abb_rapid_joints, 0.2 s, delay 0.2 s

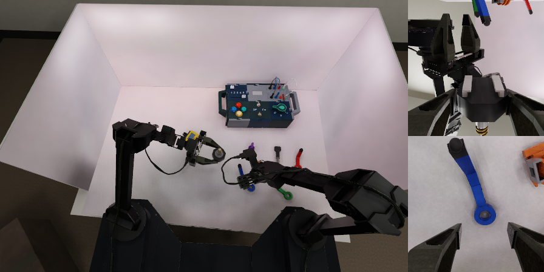R joints 38 2 57 -3 31 24, 171 -155 67, 0 -1 -100, 34 -94 1, 52. L joints -18 39 31 89 -89 160, 264 -2 141, -28 -96 -1, 96 -28 -1, 51. Camera -13 37 922, 42 2 -91, 4 -100 -1
T_ROB_R: MoveAbsJ [38.4,2.4,56.9,-2.8,30.5,23.6], vmax, fine, tool0;
T_ROB_R: g_MoveTo 51.7;
T_ROB_L: MoveAbsJ [-17.5,39.1,30.8,88.6,-88.6,159.7], vmax, fine, tool0;
T_ROB_L: g_MoveTo 51.3;

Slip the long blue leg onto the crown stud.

T_ROB_R: MoveAbsJ [38.4,4.3,57.6,-1.9,29.6,22.7], vmax, fine, tool0;
T_ROB_R: g_MoveTo 52.3;
T_ROB_L: g_MoveTo 40.2;
